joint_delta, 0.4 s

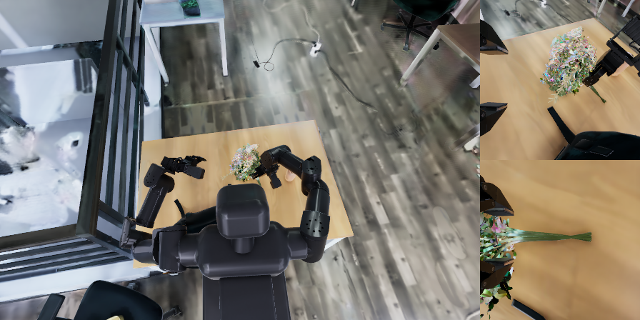R joints -63 -22 93 -53 85 -52 3, 494 -117 65, 11 30 -95, -42 88 23, 54. L joints -11 43 -15 -111 -26 -4 -74, 465 181 286, 33 -51 -79, -76 35 -55, 59. Camera -156 6 1469, 48 -2 -88, -6 -100 -1

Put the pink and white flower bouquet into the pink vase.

R509523509534513511481499 L500500500500500500500501
